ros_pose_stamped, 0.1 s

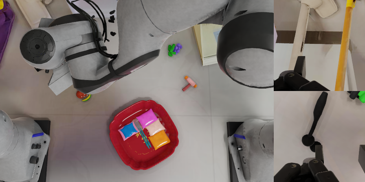R 267 268 71, 27 21 -94, -60 80 0, 48. L 350 446 416, 51 0 -86, -2 100 -2, 89. Camera -13 -4 860, 21 1 -98, 1 -100 -1
right_pose: {position: {x: 0.2672, y: 0.2685, z: 0.0710}, orientation: {x: -0.313, y: 0.934, z: 0.056, w: 0.165}}
right_gripper: {position: 0.0475}
left_pose: {position: {x: 0.3505, y: 0.4461, z: 0.4158}, orientation: {x: -0.013, y: 0.965, z: -0.005, w: 0.262}}
left_gripper: {position: 0.0887}

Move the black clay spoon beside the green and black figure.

right_pose: {position: {x: 0.2738, y: 0.2479, z: 0.0734}, orientation: {x: -0.256, y: 0.954, z: 0.035, w: 0.152}}
right_gripper: {position: 0.0471}
